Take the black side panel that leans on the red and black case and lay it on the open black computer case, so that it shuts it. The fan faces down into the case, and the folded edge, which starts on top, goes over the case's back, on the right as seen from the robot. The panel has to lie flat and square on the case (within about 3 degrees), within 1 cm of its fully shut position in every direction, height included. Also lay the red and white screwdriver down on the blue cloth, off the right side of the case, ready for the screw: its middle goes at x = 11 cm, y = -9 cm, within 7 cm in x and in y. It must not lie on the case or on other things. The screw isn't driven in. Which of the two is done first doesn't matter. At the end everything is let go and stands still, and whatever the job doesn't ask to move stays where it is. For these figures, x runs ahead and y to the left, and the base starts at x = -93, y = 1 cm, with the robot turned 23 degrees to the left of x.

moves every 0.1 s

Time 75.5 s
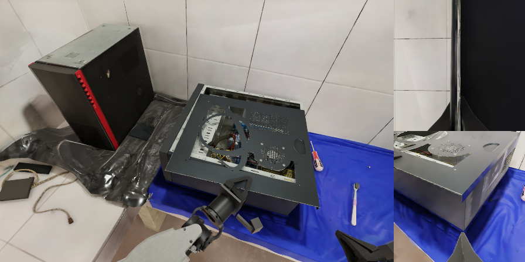C547 R588631290474534590596500528000e665550176 L542630327574497568501600503006e411644232 E514546

L499511498495500502495
L499511498495500502495
L499511498495500502495
L499511498496500502495
L499511498496500502495
L499511498496500502495
L499511498496500502495
L499511498496500502495
L499510498496500502495
L500509498496500502495
L500508499497500501495
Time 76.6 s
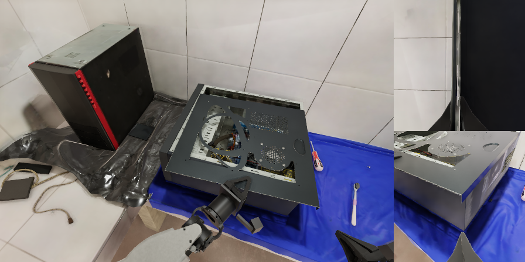C547 R588631290474534590596500528000e665550176 L542630327573498568501600502006e411644231 E514546

L500508499
L500508499
L500507499
L500507499
L500507499
L500507499
L500507499
L500507499
L500507499
L500505499
L500505499
L500504499
L500504499
L500504499
L500503500
L500503499
L500502500
L500502500
L500502500
L500502500
L500502500
L500502500
hold
R495499507 L500507500495500502540
R490499513 L500513500491500503540
R486499517 L500510500494500503535
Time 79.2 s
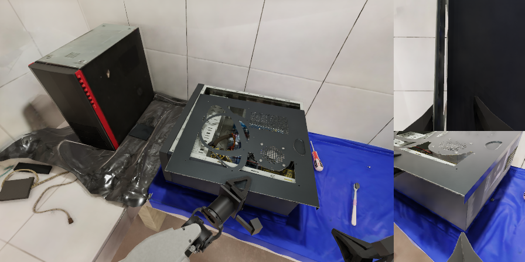C547 R587632291474535590596500528000e665553176 L542634327574504568499600495034e411644231 E514546

R486498517 L500500500499500501514
R487498518 L498495495
R488497519 L495494488
R494497518 L493494484
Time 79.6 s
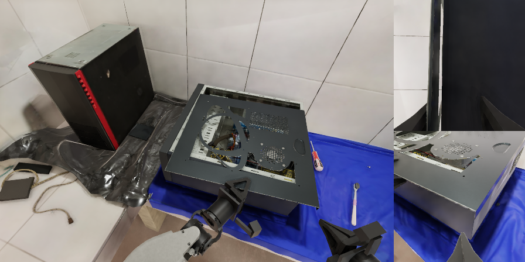C547 R581633298474535590596500528000e663566177 L541636325573506568498600493047e410644229 E514546

R500496518 L492494483
R506497518 L488493485
R508497518 L485493486
R507497519 L479494491
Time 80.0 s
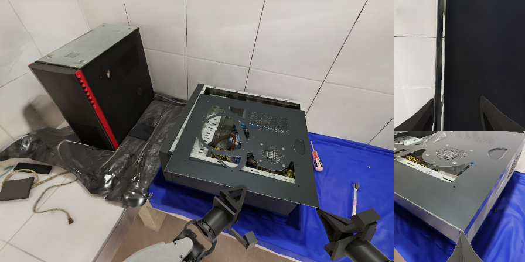C547 R584632304474534590596500528000e663571178 L536635319573506568498600493048e404640225 E514546

R507497520 L475493498
R509497520 L475492502
R508496517 L479491501
R506497514 L484490500
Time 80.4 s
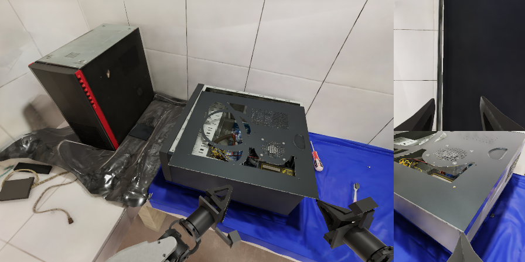C547 R586632310473534590596500528000e662575180 L526636320572507569497600492048e396635223 E514546

R504497509 L492491499
R504497508 L494492500
R503497507 L494490500
R504497508 L492490501
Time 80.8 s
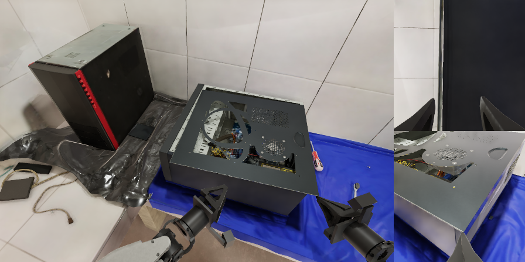C547 R587632312473534590596500528000e662576181 L523636320572508568497600492048e393633222 E514546

R503497508 L493491500
R504497508 L494490500
R504497508 L494490500
R503497507 L494490500
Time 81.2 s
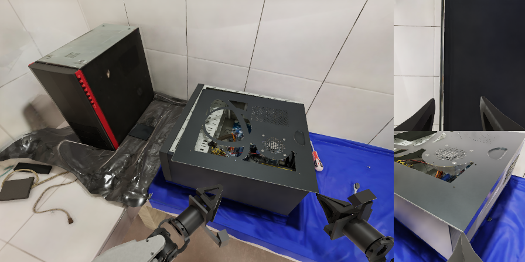C547 R588633314473534590596500528000e662577181 L520636320572508569497600492048e390631222 E514546

R502496505 L497491500
R501497503 L501491499
R501497502 L502490500
R501496503 L502490500
R501496502 L502490500
R501497502 L502490500
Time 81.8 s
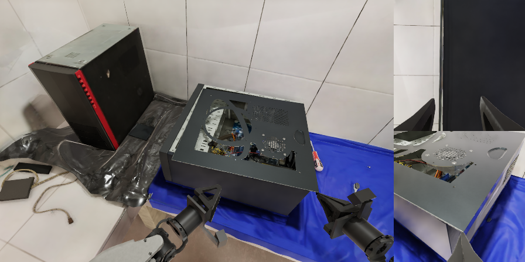C547 R588633315473534590596500528000e661578181 L519636320573508568497600492048e389630222 E514546

R501497502 L502490500
R501497502 L501492500
R501496503 L501495500
R501496502 L500497500
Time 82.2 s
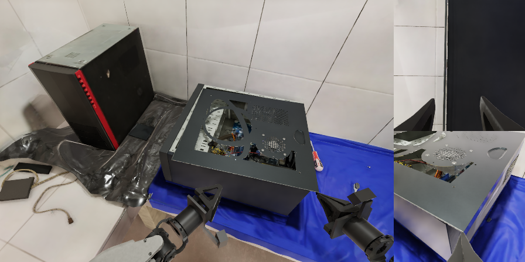C547 R588632315473534590596500528000e661578181 L519634320573507568498600493048e389630222 E514546

R501497502 L500497501
R501497502 L500498501
R501497502 L500498501
R501497502 L500498500
R501497502 L500498500
R500497501 L500498501
R500497501 L500498501
R500498501 L500498501
R500498500 L500497500
R499498500 L500497501
R500498500 L500498501
R500498500 L500498500
R500498500
R500498500
R500498500 L500498500
R500498500
R500498503
R500498506
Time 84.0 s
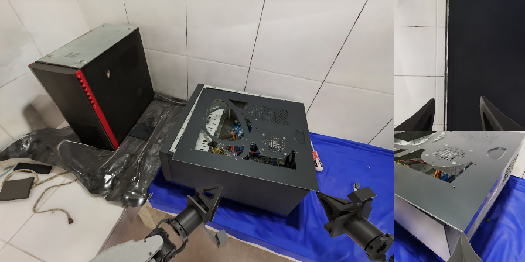C547 R589632316474535590596500528000e661578182 L520634320573506568498600493048e389630222 E514546

R501498508
R500498508
R500498505
R499499502
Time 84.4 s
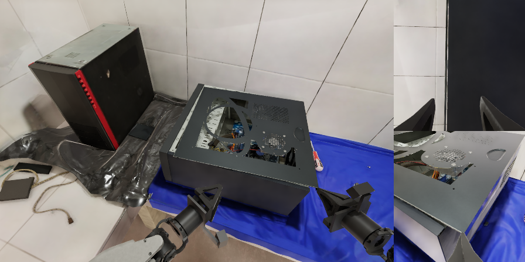C547 R589632318474534590596500527000e661580183 L520634320573506568498600493048e389630222 E514546

R501499493
R503499486
R514501481
R524506480
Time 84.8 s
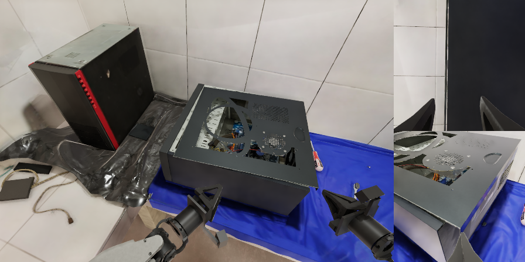C547 R592630315474532591596500528000e662574181 L520634320573507568498600493048e389630222 E514546

R527508499498495499500
R524510518498490499500
R518507522499492500500
R511500528500494500500
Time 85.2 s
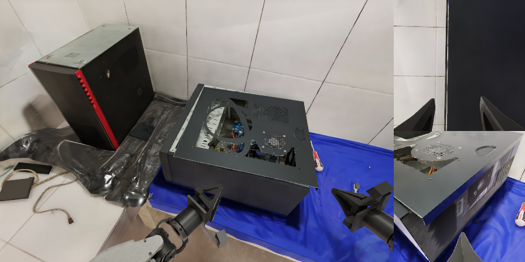C547 R601634319464535587593500538000e663572182 L520634320573506568498600493048e389630222 E514546

R505500531500493500500
R506499530501496501500
R504499530500496501500
R502500531499493500500
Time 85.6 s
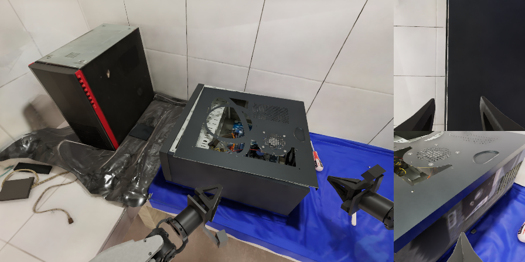C547 R603634329458535584590501545000e661581186 L520634320573506568498600493048e389630222 E514546

R505498529501496500500
R493497521e490526513
R481500513500498500500e490524510
R481503507
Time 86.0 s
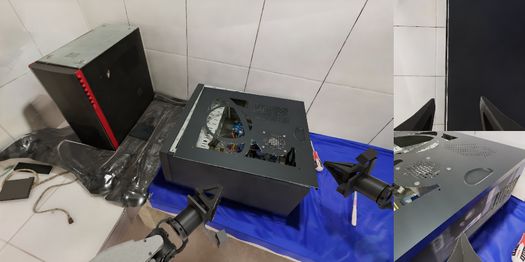C547 R602631340456533583588499547000e658591193 L520634320573506568498600493048e389630222 E514546

R481506502
R486503503
R487502503
R489500502
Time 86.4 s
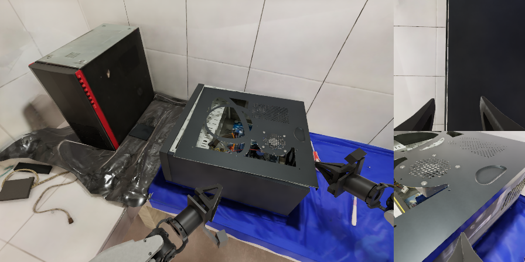C547 R598633341455534583588500548000e656596195 L520634320573506568498600493048e389630222 E514546

R489501501
R490502500
R488502500
R487502500
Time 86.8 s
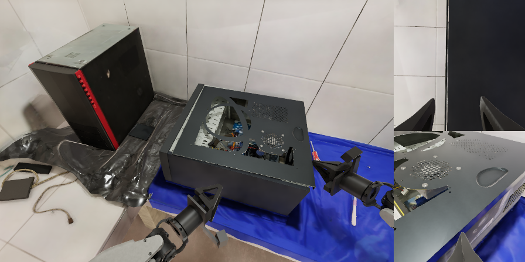C547 R596633343456534583588499547000e655597196 L520634320573506568498600493048e389630222 E514546

R488502499
R491502498
R494502498
R495502497
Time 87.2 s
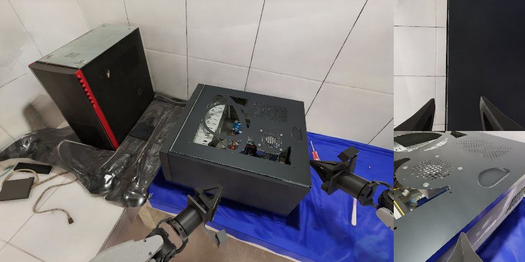C547 R594633343456534583588499547000e655598196 L520634320573506568498600493048e389630222 E514546

R495502497
R496502497
R496502497
R496502497
R496502497
R496502498
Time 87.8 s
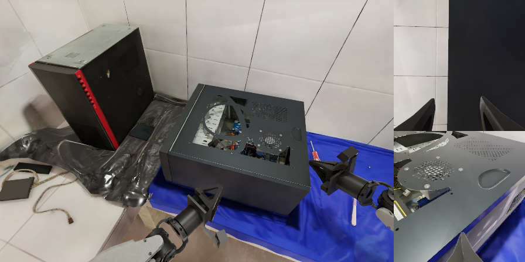C547 R594633343455534583588499548000e655598197 L520634320573506568498600493048e389630222 E514546

R497501499
R498501499
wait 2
R510499492499500500514
R521499485499500500507
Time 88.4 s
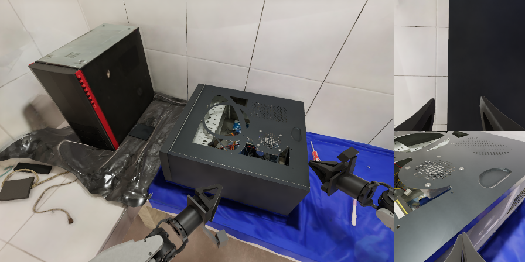C547 R594633341454534582587500549004e656596195 L519634320573506568498600493048e389630222 E514546

R527495476500503500516
R530496471500508499509
R521498474500506499507
R517499473499506499517
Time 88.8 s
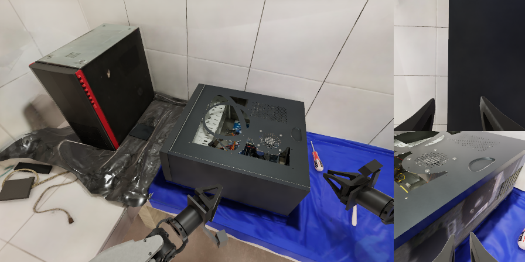C547 R602632331460534585590500543019e660583186 L520634320573506568498600493048e389630222 E514546

R517496473500508500517
R515495471500507499510
R512497482499505498500
R511497487499504499517
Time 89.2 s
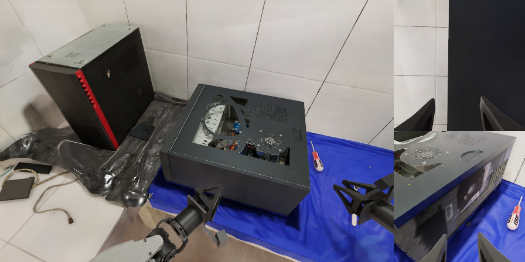C547 R606631322466535587593500536032e663571181 L520634320573506568498600493048e389630222 E514546

R509496488500505500517
R509496487500504500510
R509497488500503499500
R508498491500503499500
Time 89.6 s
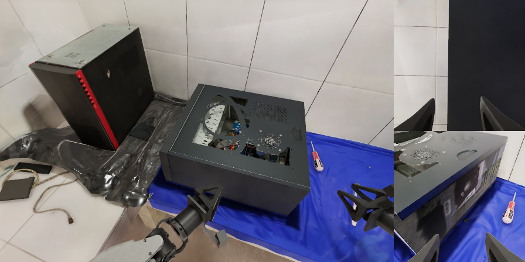C547 R608630318469534589595500532049e664564180 L520634320573506568498600493048e389630222 E514546

R507498493500503499500
R506497494500503500500
R506497494500503500500
R507497494500503499500
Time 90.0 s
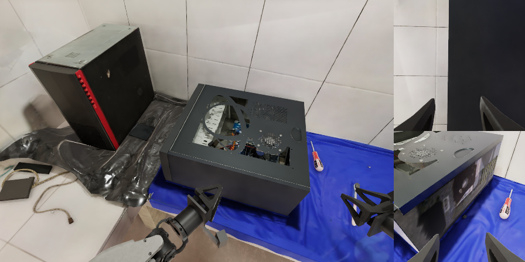C547 R609630315472534590596500529049e665559179 L520634320573506568498600493048e389630222 E514546

R506497496
R505498498
R504497501
R503498501
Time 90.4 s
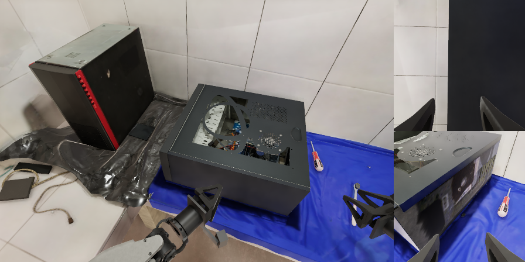C547 R610629314473535590596500529049e665557179 L520634320573506568498600493048e389630222 E514546

R503498501
R503498501
R503498501
R504498501
R503498501
R502498501
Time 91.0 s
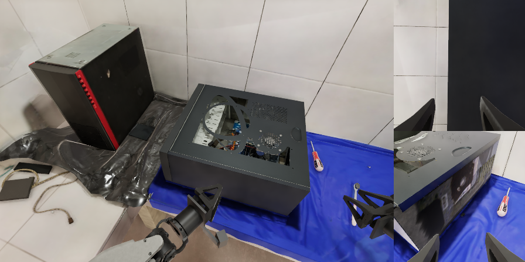C547 R610630314474535590596500528049e665557179 L520634320573506568498600493048e389630222 E514546

R501498501
R502498501
R501498500
R501498500
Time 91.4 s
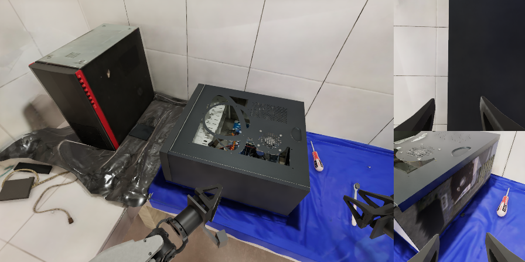C547 R610630314474535590596500528049e665557179 L520634320573506568498600493048e389630222 E514546

R501498501
R501498501
hold
hold
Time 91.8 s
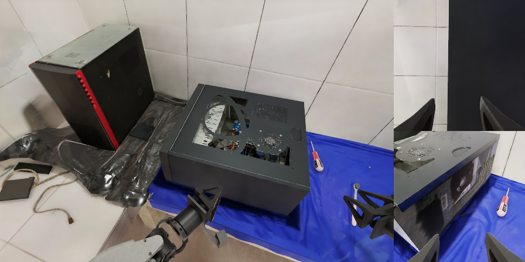C547 R610630314474535590596500528049e665557179 L520634320573506568498600493048e389630222 E514546

hold
hold
hold
hold
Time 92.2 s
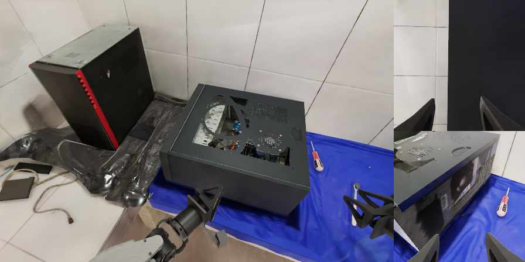C547 R610630314474535590596500528049e665557179 L520634320573506568498600493048e389630222 E514546

done
